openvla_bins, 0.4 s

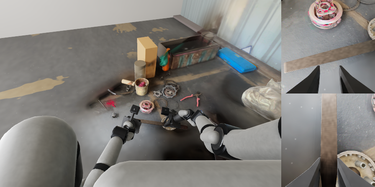R 153 188 855, -58 50 64, 17 -70 70, 23. L -25 166 823, 31 -2 95, 91 29 -29, 29. Base. Camera 806, 0 -70 -71

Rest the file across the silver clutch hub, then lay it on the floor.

128 128 128 128 128 128 0 128 128 128 128 128 128 86 123 143 128
